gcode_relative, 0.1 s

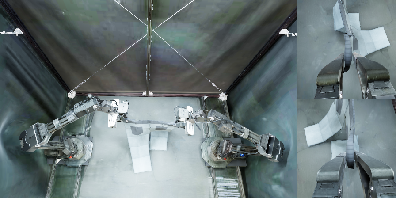R 93 -149 309, 5 69 -72, 100 -8 0, 11. L 118 119 309, -5 -61 -79, -100 8 0, 12. Camera -225 13 1247, 45 -1 -89, 1 -100 2

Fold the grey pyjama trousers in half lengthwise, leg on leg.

T1 G91 G1 X0.3 Y1.1 Z22.9 A0.9 B-0.1 C-0.3 S0.0
T2 G91 G1 X1.8 Y3.5 Z22.9 A-1.4 B0.1 C-0.3 S0.0
